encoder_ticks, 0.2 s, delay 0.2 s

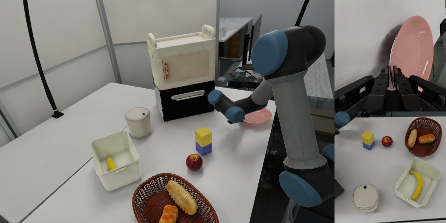R joints -215 -62 119 -153 -133 -8, 411 -332 48, -34 -59 -73, -36 -63 68, 7. Camera 170 690 758, 51 -68 -53, -83 -55 -10
-402,1346,3405,312,538,1962,7

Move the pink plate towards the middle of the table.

-399,1327,3405,331,538,1963,0
